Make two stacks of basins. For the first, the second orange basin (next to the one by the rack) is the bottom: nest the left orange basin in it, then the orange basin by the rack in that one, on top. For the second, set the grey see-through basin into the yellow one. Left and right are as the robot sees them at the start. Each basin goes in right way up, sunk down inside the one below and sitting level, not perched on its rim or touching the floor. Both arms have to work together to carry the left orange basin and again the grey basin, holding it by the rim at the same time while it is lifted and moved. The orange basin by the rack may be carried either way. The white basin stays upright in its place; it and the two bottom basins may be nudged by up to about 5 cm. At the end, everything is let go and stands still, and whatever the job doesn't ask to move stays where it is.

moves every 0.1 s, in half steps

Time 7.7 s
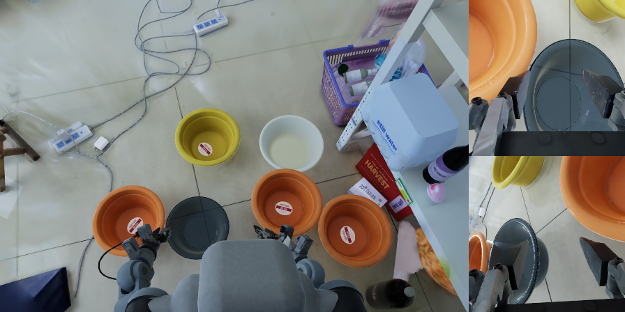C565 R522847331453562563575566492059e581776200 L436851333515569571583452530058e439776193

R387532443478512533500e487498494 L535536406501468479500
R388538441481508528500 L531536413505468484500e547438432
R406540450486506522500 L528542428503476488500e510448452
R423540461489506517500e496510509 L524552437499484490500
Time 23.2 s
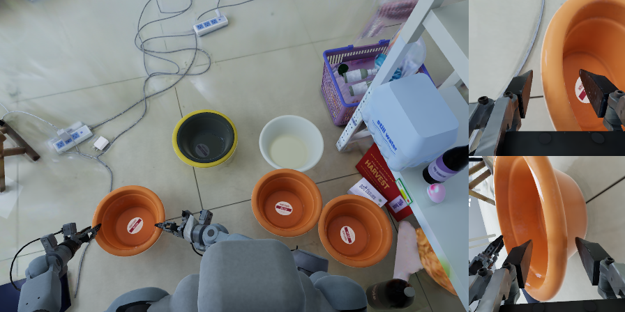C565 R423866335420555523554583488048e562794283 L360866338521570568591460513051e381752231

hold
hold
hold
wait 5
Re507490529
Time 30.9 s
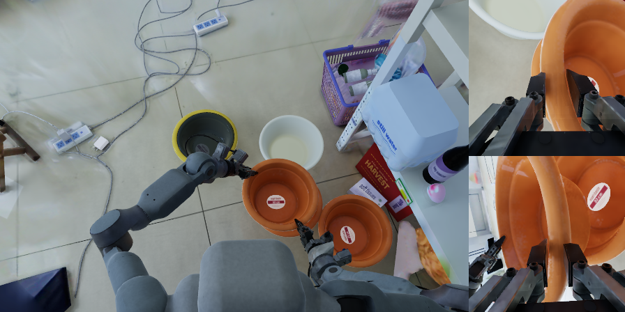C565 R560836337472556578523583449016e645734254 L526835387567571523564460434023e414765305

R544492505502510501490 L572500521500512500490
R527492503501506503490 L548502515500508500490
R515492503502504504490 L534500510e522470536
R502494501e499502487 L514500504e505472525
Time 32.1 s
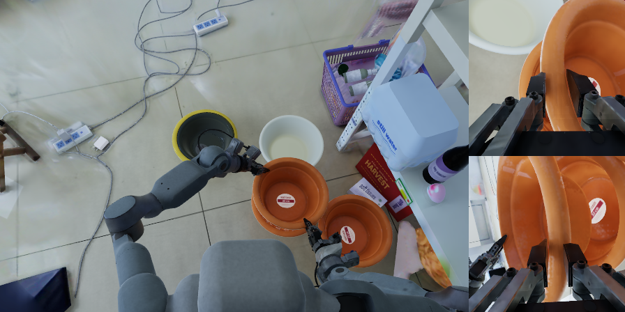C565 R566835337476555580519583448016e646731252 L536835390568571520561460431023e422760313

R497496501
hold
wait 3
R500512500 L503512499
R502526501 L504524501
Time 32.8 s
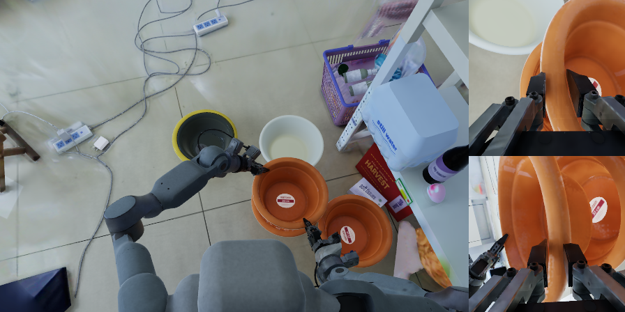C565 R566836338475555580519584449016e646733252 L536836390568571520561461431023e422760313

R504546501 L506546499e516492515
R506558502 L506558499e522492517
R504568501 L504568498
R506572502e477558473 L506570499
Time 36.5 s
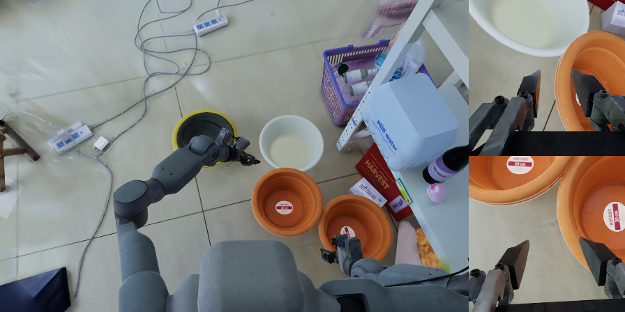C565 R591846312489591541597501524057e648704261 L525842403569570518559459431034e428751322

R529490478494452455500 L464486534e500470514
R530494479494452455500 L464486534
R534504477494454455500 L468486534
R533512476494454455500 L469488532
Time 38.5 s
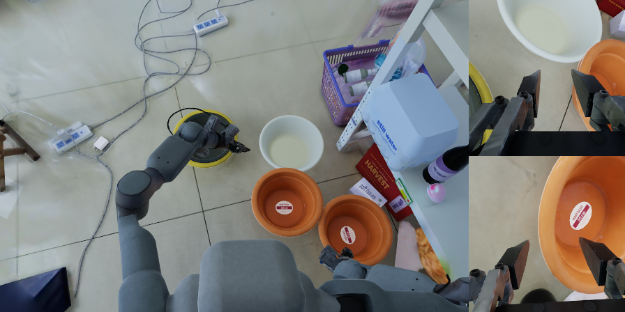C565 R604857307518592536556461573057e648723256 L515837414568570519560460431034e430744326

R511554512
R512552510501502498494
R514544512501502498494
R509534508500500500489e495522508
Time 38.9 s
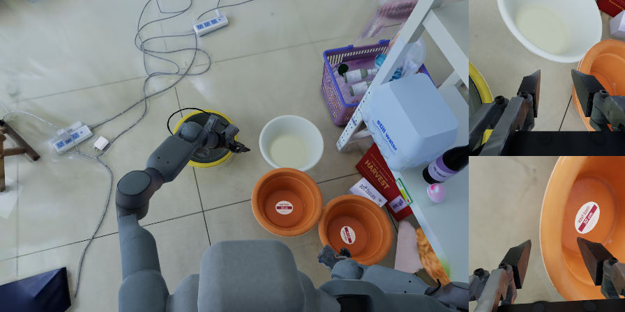C565 R605867309518592536557460572052e646731254 L515837414568570519560460431034e430744326

R508524510500500500492e497514512
R504512505500500500460
R501504503500500500460
R500502500500500500464
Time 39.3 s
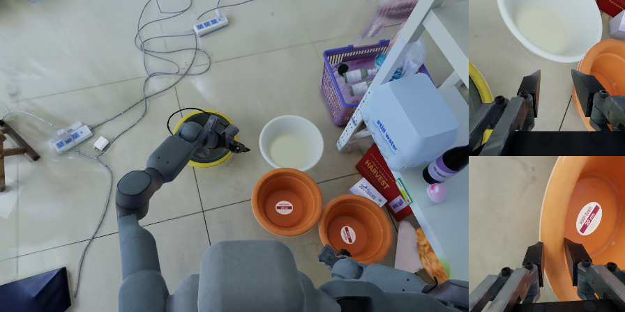C565 R606869310518592536556460572022e646732256 L515837414568570519560460431034e430744326

R500500500500500500479
R500500500500500500479
R500500500500500500479
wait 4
R510490495
R521478490
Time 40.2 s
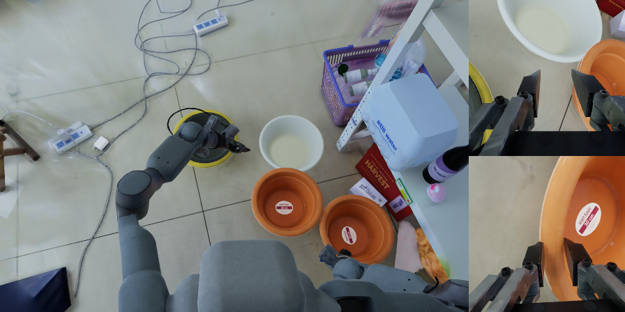C565 R608868310519592536556460572022e646729256 L515837414568570519560460431034e430744326

R521450490
R514428493
R504398501
R496382502
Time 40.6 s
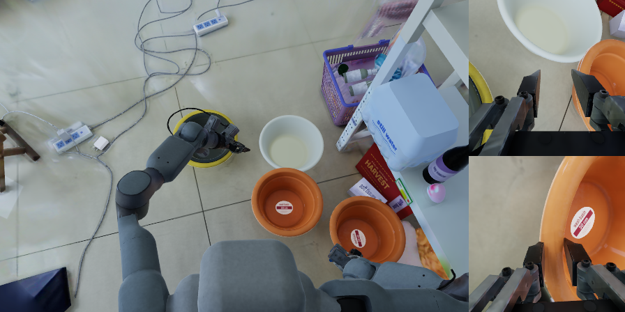C565 R612852308520592535557460572021e648711259 L515837414568570519560460431034e430744326

R477372509502490501490
R463370512502482501490
R445402519502472504490
R434434521501462503490
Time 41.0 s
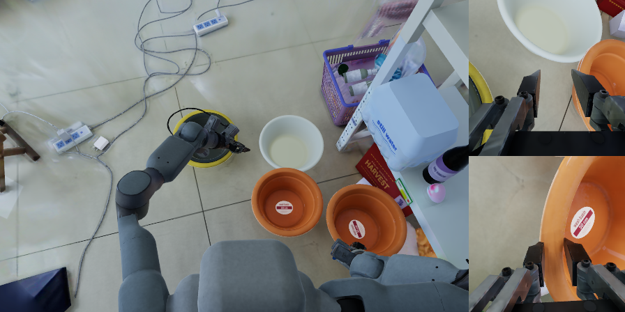C565 R605830310513592538545461580021e645688263 L515837414568570519560460431034e430744326

R434466524502460501490
R439484527502462501490
R442496527499462502490
R445496533500460500490
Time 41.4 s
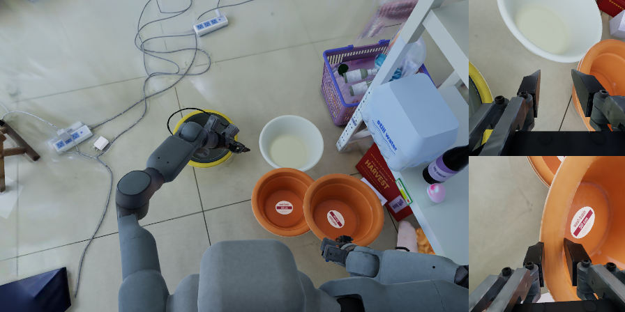C565 R592827316501592539520461590021e645688264 L515837414568570519560460431034e430744326

R449500538503462499490
R448502543502462501490
R449502545500462500490
R449502553503462499490
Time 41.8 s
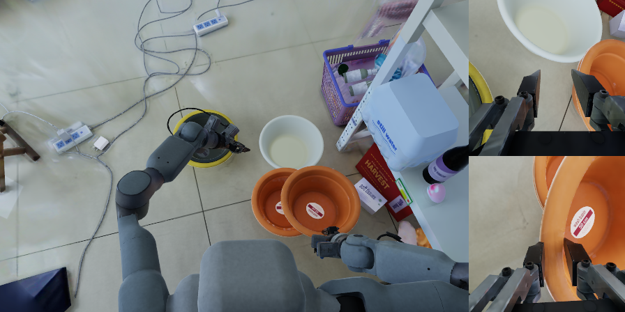C565 R581828324490592538492461592021e647697263 L515837414568570519560460431034e430744326

R451502554503466502490
R456502553502468501490e511594469
R465502546502474501490
R469498544503480502490
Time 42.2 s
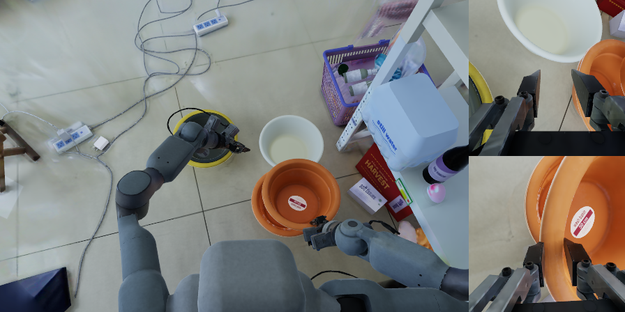C565 R573829331481592535474461588021e648712259 L515837414568570519560460431034e430744326

R479498532503486499490e495582471
R484496528502492501490e493568474
R494498513
R501498510
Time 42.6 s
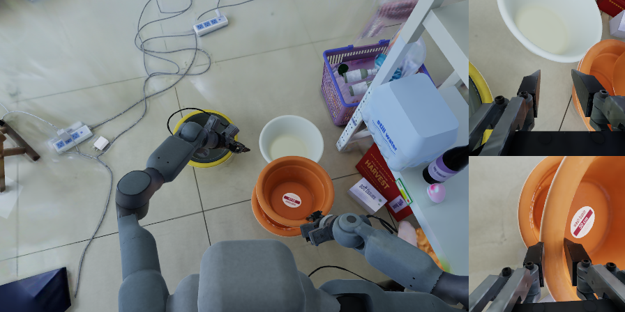C565 R570829335479592533467461586021e648724255 L515837414568570519560460431034e430744326

R500496507
R498496506
R499496504
R499496504
R499498504
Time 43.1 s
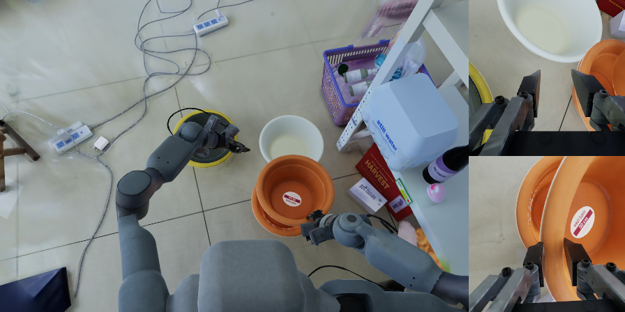C565 R570829336479592534467461586021e647725255 L515837414568570519560460431034e430744326

hold
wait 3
R498514499
R496528499
R492552495
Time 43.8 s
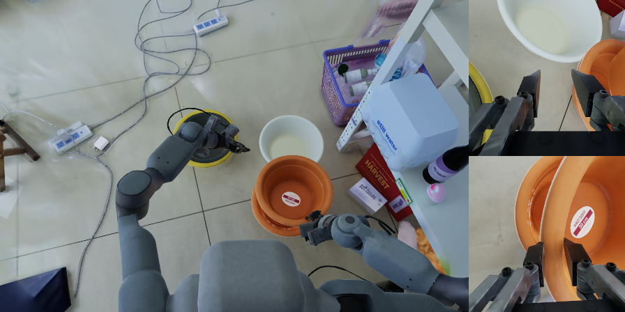C565 R569833337479591535467460585021e646730254 L515837414568570519560460431034e430744326

R491564496
R493576493
R494580494
R496572495
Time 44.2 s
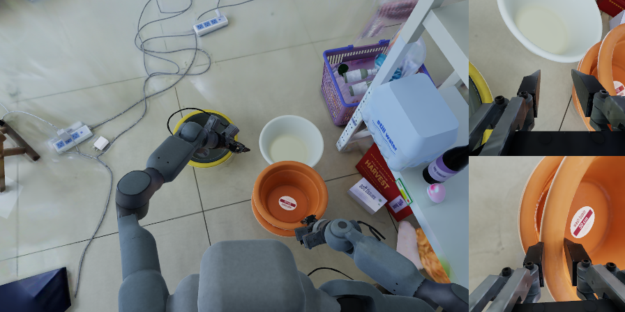C565 R568847336478591534467460586021e642743252 L515837414568570519560460431034e430744326

R498562496
R499550497
R499544497
R499534497
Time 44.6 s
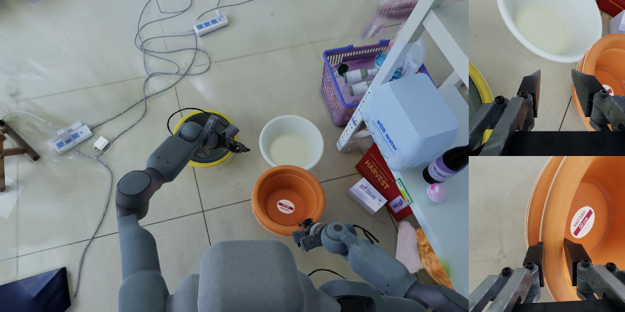C565 R567857336478592534467460586021e640750251 L515837414568570519560460431034e430744326

R501526498e496508507
R500514500500500500514e500500507
R502506501500500500513
R501502498498500499511
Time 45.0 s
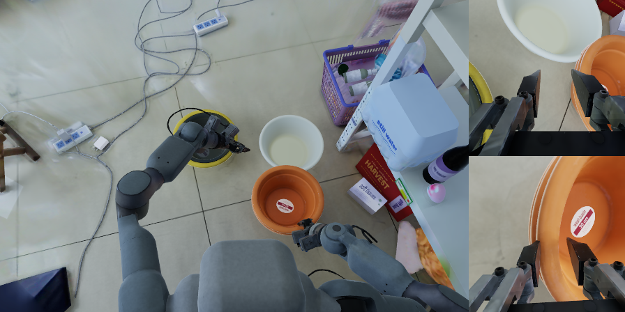C565 R567859337478591534467460586031e639751252 L515837414568570519560460431034e430744326

hold
R499502497
R498502496
R498502496
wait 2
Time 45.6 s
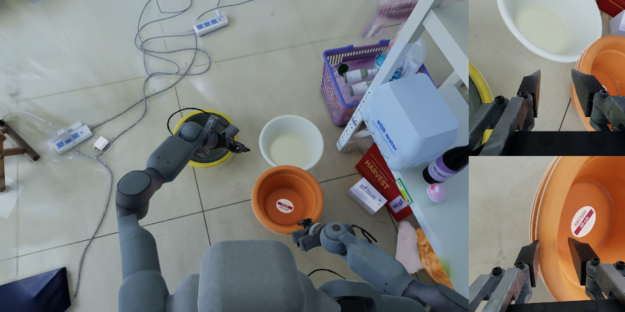C565 R567859336479592534467461586033e640750252 L515837414568570519560460431034e430744326

R503482492
R504464486
R508436481
R506416476
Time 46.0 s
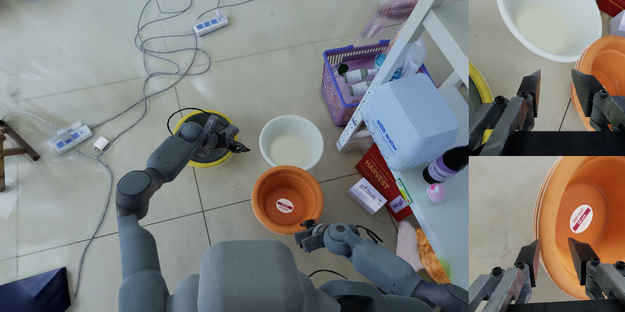C565 R569852334479592533467461586033e642744252 L515837414568570519560460431034e430744326

R504408479503498499519
R501412479502498501519
R499434483502498501519
R499456490501498498510
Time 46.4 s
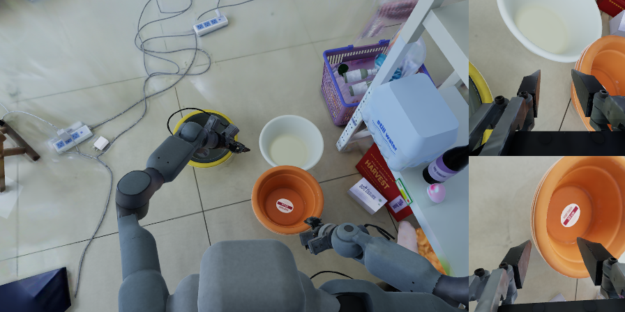C565 R570835331479591535467460586053e648723255 L515837414568570519560460431034e430744326

R498480492498500499505
R498492499
hold
Re501490506
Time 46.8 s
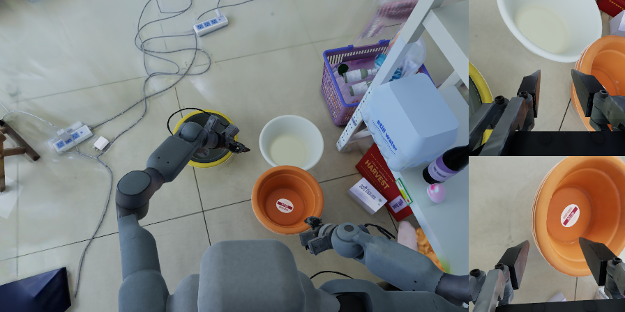C565 R570833330479592534467460586057e648720256 L515837414568570519560460431034e430744326

Re501490506
hold
hold
hold
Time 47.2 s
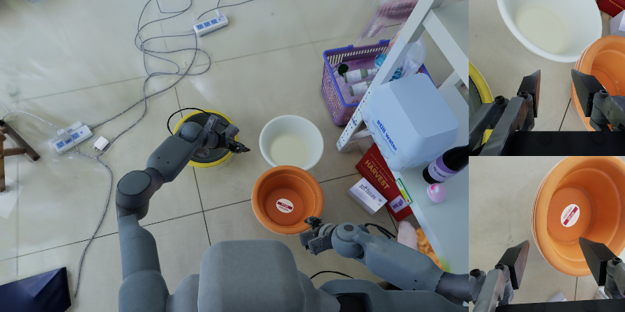C565 R570833329479592534467461586057e648719257 L515837414568570519560460431034e430744326

hold
hold
hold
hold
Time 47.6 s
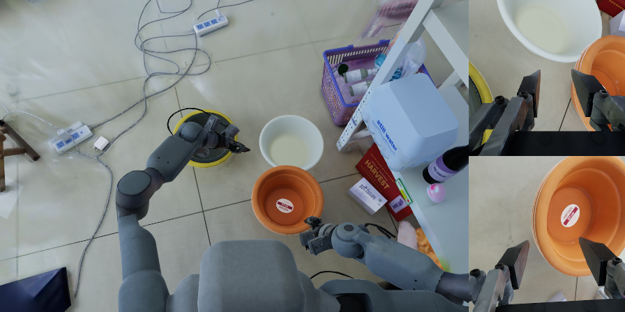C565 R570833329479592534467461586057e648719257 L515837414568570519560460431034e430744326

hold
hold
hold
hold
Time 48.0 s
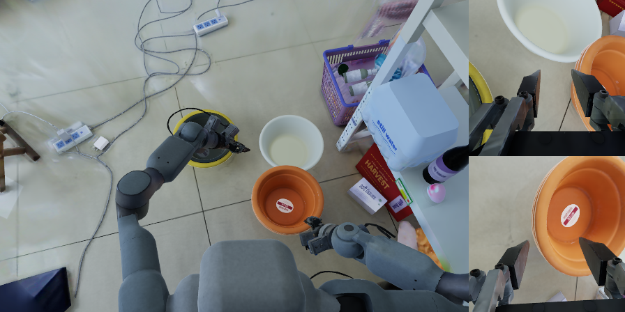C565 R570833329479592534467461586057e648719257 L515837414568570519560460431034e430744326

hold
hold
hold
hold
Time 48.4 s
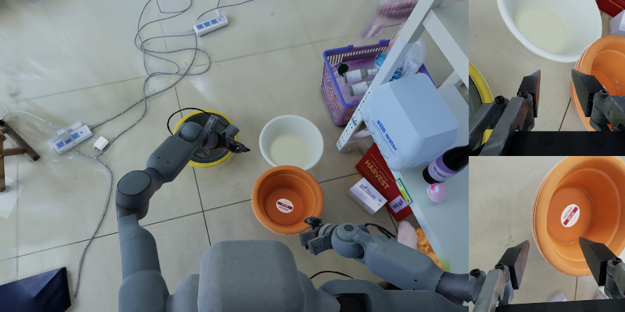C565 R570833329479592534467461586057e648719257 L515837414568570519560460431034e430744326

done
